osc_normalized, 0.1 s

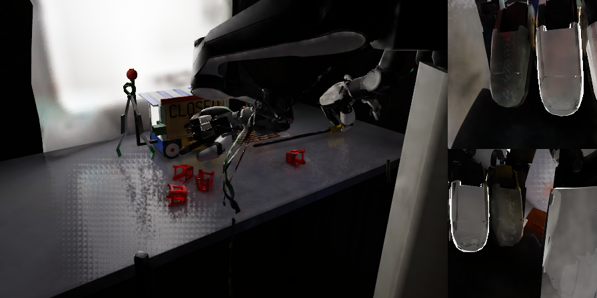R 362 -379 30, 15 7 -99, -97 20 -13, 14, tips 41 91 66, 42 50 71, 27 74 5, 41 73 -7, 56 69 -19. L 411 144 59, -17 65 -74, 99 11 -13, 47, tips 33 -110 75, 36 -37 79, 19 -74 13, 33 -75 -2, 47 -74 -14. Camera -288 583 412, 73 -56 -38, -61 -79 0

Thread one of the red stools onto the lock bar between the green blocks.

[0.000, 0.000, 0.000, 0.000, 0.000, 0.000, 1.00, 0.000, 0.000, 0.000, 0.000, 0.000, 0.000, 0.000, 0.000, 0.000, 0.000, 0.000, 0.000, 0.000, 0.000, 0.000, -0.003, 0.006, -0.018, 0.016, 0.001, 0.011, -0.15, 0.000, 0.000, 0.000, 0.000, 0.000, 0.000, 0.000, 0.000, 0.000, 0.000, 0.000, 0.000, 0.000, 0.000, 0.000]
